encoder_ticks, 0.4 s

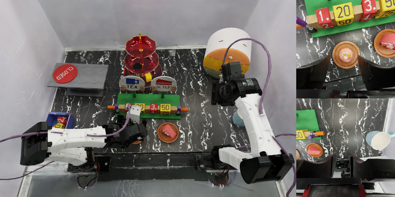R joints 6 64 70 -69 5 10, 219 -295 203, 45 -6 -89, -11 -99 1, 36. L joints -74 69 38 -31 -40 -51, 150 90 76, 72 -17 -68, -23 -97 -1, 77. Camera -189 3 940, 51 1 -86, -1 -100 -2
2113,2777,2842,1259,2106,2164,36,1206,2829,2475,1692,1592,1469,77

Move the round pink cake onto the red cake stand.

2113,2777,2842,1259,2106,2164,36,1191,2867,2444,1747,1585,1450,72
